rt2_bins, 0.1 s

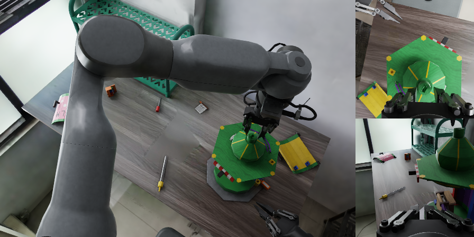R 376 -26 207, 29 86 -42, 95 -32 -1, 12. L 511 82 331, 0 0 -100, -24 97 0, 33. Camera 62 53 1073, 43 28 -86, 54 -84 0

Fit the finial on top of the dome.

0 128 128 128 128 128 128 221 117 132 126 128 125 130 157
